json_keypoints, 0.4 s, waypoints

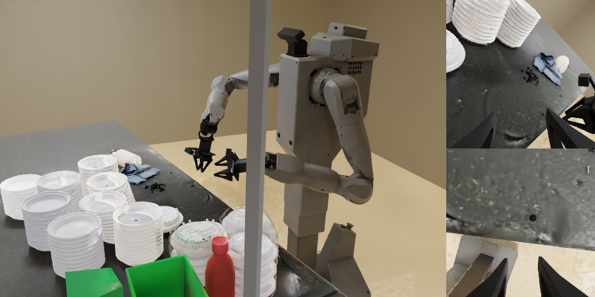R 511 -144 89, 25 8 -97, 34 -94 0, 30. L 514 121 192, 78 -57 -26, -36 -75 56, 50. Base. Camera 1049 1719 902, -31 -89 -34, -94 33 0
{"right": {"points": [481.0, -153.9, 204.6, 502.3, -120.2, 88.6, 519.0, -167.3, 88.8]}, "left": {"points": [420.9, 189.0, 223.0, 501.8, 94.6, 211.0, 527.0, 146.7, 172.3]}, "base": [0.0, 0.0, 0.000]}

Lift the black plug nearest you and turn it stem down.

{"right": {"points": [480.9, -153.8, 204.7, 502.2, -119.9, 88.8, 519.1, -167.5, 89.0]}, "left": {"points": [421.0, 189.0, 223.2, 502.0, 94.6, 211.3, 527.2, 146.7, 172.6]}, "base": [12.5, -2.7, 0.000]}
